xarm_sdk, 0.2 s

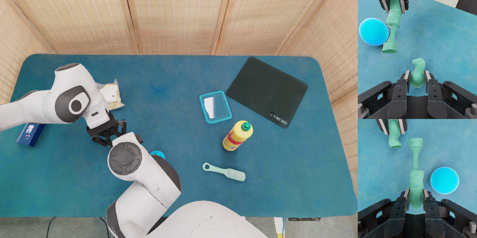R 360 125 95, 7 6 -100, 53 -85 -1, 20. L 447 230 56, -45 -32 -83, -56 83 -2, 23. Camera 263 0 860, 35 1 -94, 8 -100 2
right.set_servo_cartesian([359.8, 124.9, 95.3, -179.5, -5.2, 31.8])
right.set_gripper_position(203)
left.set_servo_cartesian([446.8, 230.2, 56.5, -178.9, -33.7, -146.8])
left.set_gripper_position(230)

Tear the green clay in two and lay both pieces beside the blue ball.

right.set_servo_cartesian([377.0, 39.9, 104.5, -180.2, -5.8, 28.8])
right.set_gripper_position(0)
left.set_servo_cartesian([430.0, 183.3, 68.4, -180.2, -32.6, -145.4])
left.set_gripper_position(0)
